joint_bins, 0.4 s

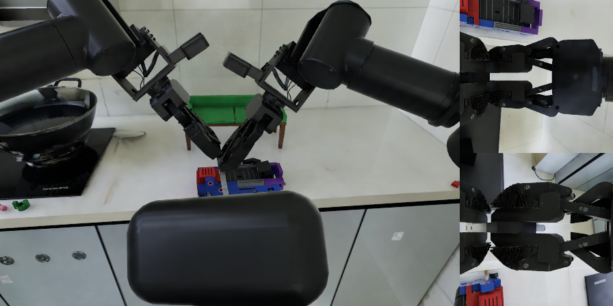R joints -122 -37 91 -92 -72 58 63, 438 -9 199, -13 60 -79, 99 1 -16, 12. L joints -133 32 -105 -86 81 51 -65, 443 10 235, -13 -61 -78, -99 0 16, 12. Camera -67 20 562, 83 -7 -55, -8 -100 0

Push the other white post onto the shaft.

128 128 128 128 128 128 128 0 128 127 128 130 128 128 126 85
